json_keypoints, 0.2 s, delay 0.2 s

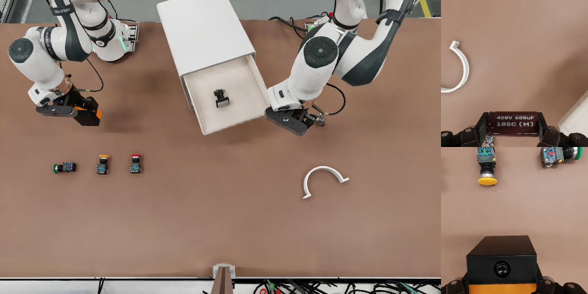R 396 -529 145, 3 1 -100, -6 -100 -1, 71. L 504 222 262, 0 2 -100, -53 -85 -2, 63. Camera 877 14 1062, -34 -2 -94, 0 100 -2
{"right": {"points": [392.6, -530.6, 264.9, 399.0, -484.2, 145.5, 393.4, -574.7, 144.4]}, "left": {"points": [503.7, 219.6, 381.7, 481.9, 186.6, 261.0, 526.0, 257.2, 262.5]}}

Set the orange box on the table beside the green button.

{"right": {"points": [486.2, -645.0, 251.4, 485.9, -619.2, 131.4, 485.1, -670.5, 131.3]}, "left": {"points": [430.3, 117.7, 423.8, 411.3, 108.2, 303.8, 449.6, 127.7, 303.9]}}
